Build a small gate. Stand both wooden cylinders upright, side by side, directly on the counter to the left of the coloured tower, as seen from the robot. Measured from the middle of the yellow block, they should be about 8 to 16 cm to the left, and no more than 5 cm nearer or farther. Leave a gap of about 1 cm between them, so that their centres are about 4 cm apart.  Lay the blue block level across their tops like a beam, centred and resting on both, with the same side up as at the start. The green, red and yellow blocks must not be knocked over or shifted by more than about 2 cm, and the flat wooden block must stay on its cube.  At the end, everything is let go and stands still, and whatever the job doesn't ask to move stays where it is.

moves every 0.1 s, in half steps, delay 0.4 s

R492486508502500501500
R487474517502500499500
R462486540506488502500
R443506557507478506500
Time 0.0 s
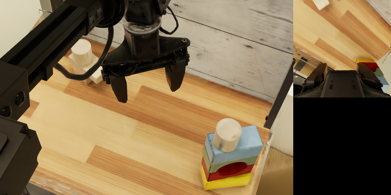C558 R499617325506599486404501471052

R427524571508470508500
R424536575511468507500
R427546578511470507495
R432548577511472505495
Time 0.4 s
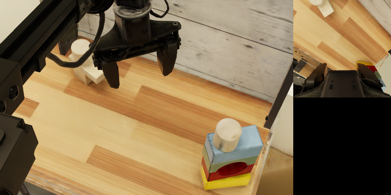C558 R495613330505599489406502466052

R449552565508484502500
R462554548502492501500
R483550524
R495546505496502499500
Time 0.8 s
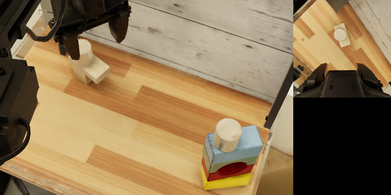C558 R481618344501600498415500448049

R499528498
R500516500
R500510500
R499508502
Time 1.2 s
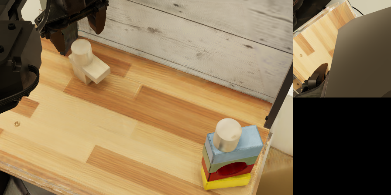C558 R475626352500600501419500442047

R499508502
R500510500
R500508500
R500504500
hold
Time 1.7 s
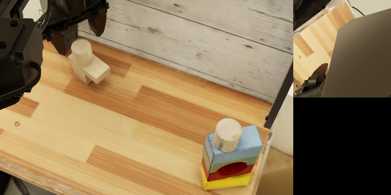C558 R475628352500600500418500442047

hold
hold
R502510501
R502520501
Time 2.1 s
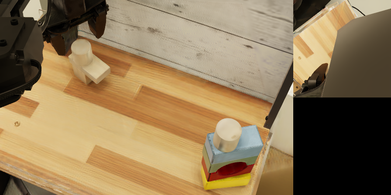C558 R475629353500600500418500443047

R502528501
R501534498498496499500
R502530499
R501524498
R502512499
R500506500
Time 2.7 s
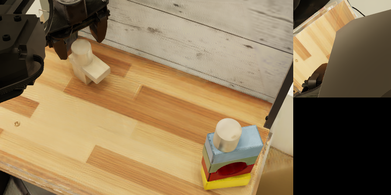C558 R475633353500600501418500443047

R500502500500498500472
R500502500502498501472
R501500498500498500484
R500500500500498500492
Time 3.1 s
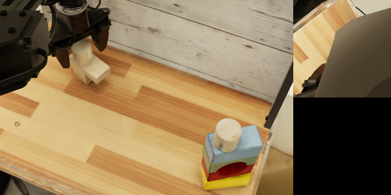C558 R475637353500600500418500443047

R500500500500500500492
R500500500500498500492
hold
hold
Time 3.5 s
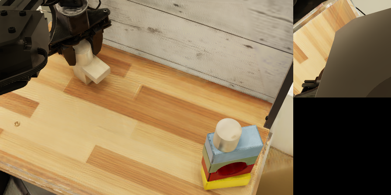C558 R475637353500600500418500443028

hold
hold
R510478503502502499490
R516456509507502498490
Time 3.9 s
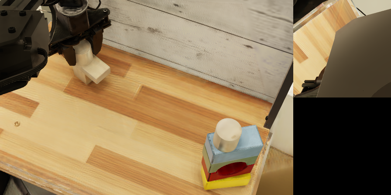C558 R475637353500600500419500442028

R533460484504494499490
R544470458500486500490
R564476439500476500490
R577490428501468498490
R584502425502468499490
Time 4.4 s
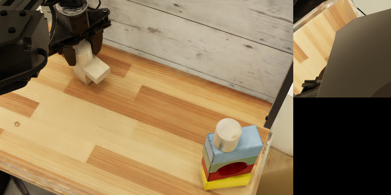C558 R475636353500600501420500440028

R584510427504466499490
R578520432502470501490
R571526436502476501490
R556536453501488502490
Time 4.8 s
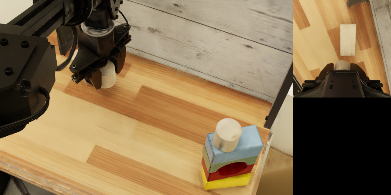C558 R486635340500600498437499423028

R540546465499498502490
R521538483
R509530490
R505516497
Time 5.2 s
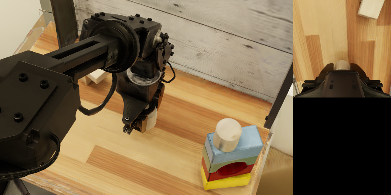C558 R500640328500600499458499409028

R505506497
R504500499
R504500499
R504500499
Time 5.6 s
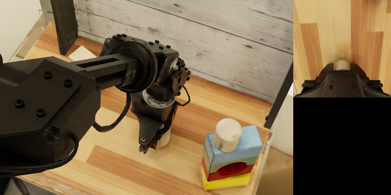C558 R503645325501600501459501409028

R504500499
hold
hold
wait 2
R496500501
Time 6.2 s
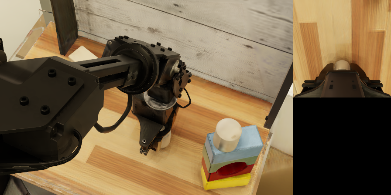C558 R504646325500600500458501409028

R489502503
R491502504
R491508502
R495510503
R496514501
R496514501500498500490
R496508501498498499517
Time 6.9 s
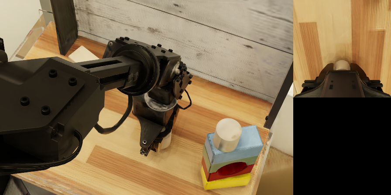C558 R504646325501600501458501409028

R496504501498498499517
R496504501498498501512
R495500503
R496500501
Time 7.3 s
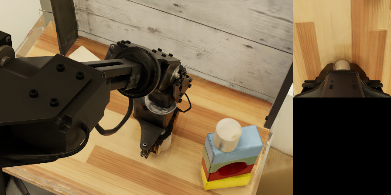C558 R504648325501600501458501409028

R497500503
R498500501
R498500501
hold
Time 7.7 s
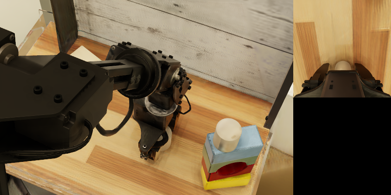C558 R504649325500600500458500409043

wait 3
R509484506503502497500
R517468513505504495500
R514456510505504497500
R507452504
R511428499
R514412493
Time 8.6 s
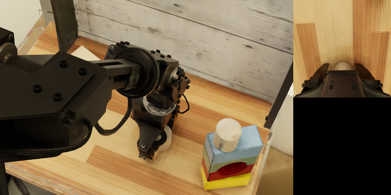C558 R503649325500600500458500409043

R525394484503508495500
R533384476503518495500
R547382471505526495500
R556388468505530495500
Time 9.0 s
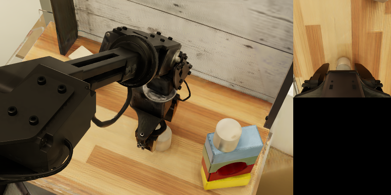C558 R503640325498600498458498410043

R565410459505536497500
R568428456503538497500
R560464460501530498500
R552492466501522498500
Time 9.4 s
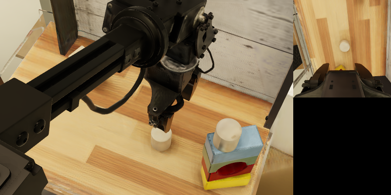C558 R508620321499600499449498414043

R528518474498512501500
R512528480496506501500
R505518491
R504510493
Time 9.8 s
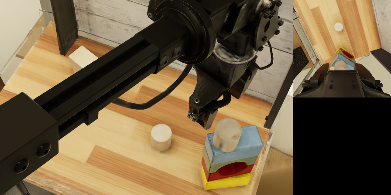C558 R520609315500600501433500426043

R505502495
R505500495
R505500497
R505500497
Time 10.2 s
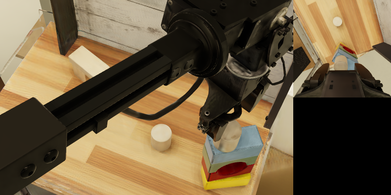C558 R522611313499600500430500429043

R505500497
R503500497
hold
hold
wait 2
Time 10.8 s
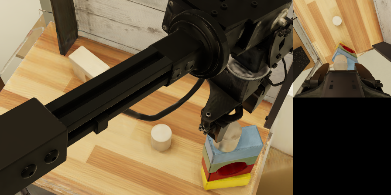C558 R522611313500600500430500429043

R502508499
R503518497
R499528496501500502500
R496536499
R498532501
R498526501
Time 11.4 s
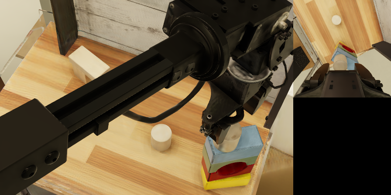C558 R522612312501600500429501429043

R498514501
R496508501
R498504501501500502476
R498502501501500502476
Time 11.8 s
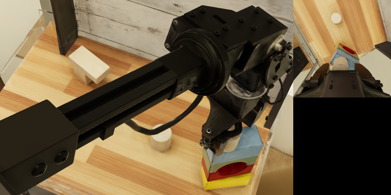C558 R523617312501600500429501429043

R498502501501500502486
R498502501501500502492
R498502501500500500492
R499502502500500500492
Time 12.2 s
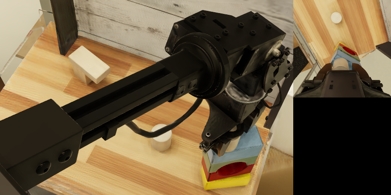C558 R523619312501600500430501429031

hold
hold
hold
hold
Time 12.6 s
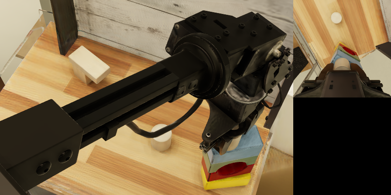C558 R523619312501600500430501429028

R497480503501498498490
R495458509502496494490
R464462503501466496490
R434476493498436499490
R414494498500416500490
R409514498500408500490
R412546512500410500490
R415568525502416501490
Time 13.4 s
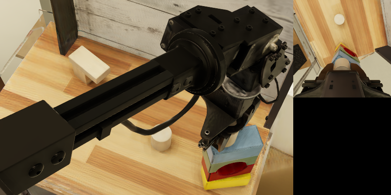C558 R520617312501600500440501420028

R430584537499434502490
R450590547499454502490
R473584547498476501490
R484572543498492499490
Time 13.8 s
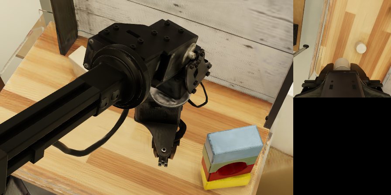C558 R503623312500600500497500400028

R490554520498498499490
R492542500496496501490
R495520497
R498504499
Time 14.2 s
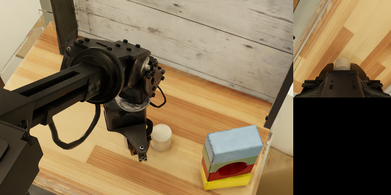C558 R496639320500600501524501403028

R497496503
R497496503
R497496503
R497496503
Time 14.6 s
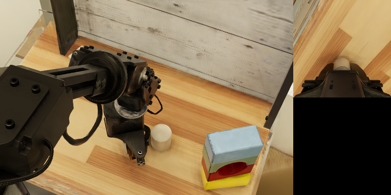C558 R495646322501600500524500403028

R499498504
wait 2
R498504501
R498510501
R499512502
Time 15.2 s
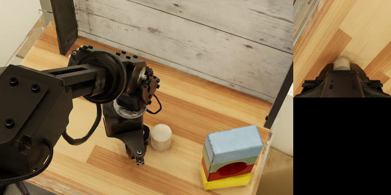C558 R495646322500600500525500403028

R498516499
R500512500500500500517
R499508498498500501517
R499504496498500501512
hold
R501504498
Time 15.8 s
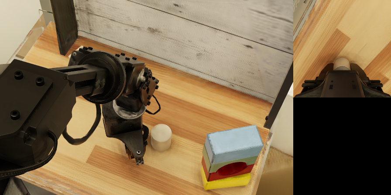C558 R494648323501600501525501403029

hold
hold
hold
hold
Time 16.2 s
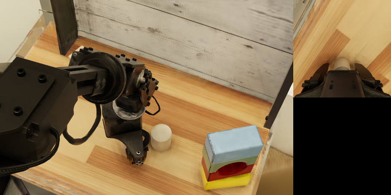C558 R494648323500600501525501403043

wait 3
R509484506502502499500
R517470515505502495500
R516458510503502497500
R507454504
R517432498
R529416491505500497500
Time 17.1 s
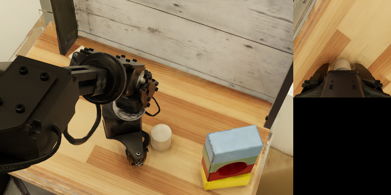C558 R494649323500600500525500403043

R550404482505500495500
R563398475505502495500
R579404469505506495500
R588414466503506495500
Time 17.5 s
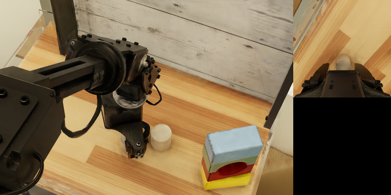C558 R495640322498600498526498403043

R594438467501508496500
R596458468498508499500
R582486472498506499500
R567506481501506498500
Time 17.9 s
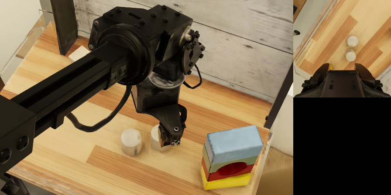C558 R506623318499600499528500404043

R535524485498504499500
R514530487496504501500
R504520493
R503508495
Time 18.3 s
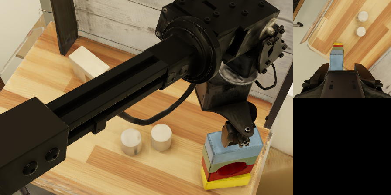C558 R522615314500600501526501404043

R505500495
R505500497
R505500495
R505500495
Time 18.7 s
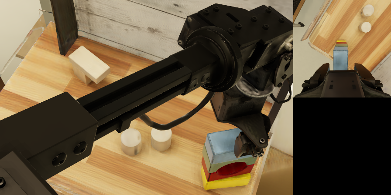C558 R525618313499600500525500403043

R505500497
hold
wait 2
R498508501502500501500
R498518501504500501500
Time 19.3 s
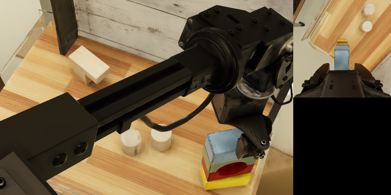C558 R525618313500600500525500403043

R498528501
R496534499
R496530499
R498524499
R499514502
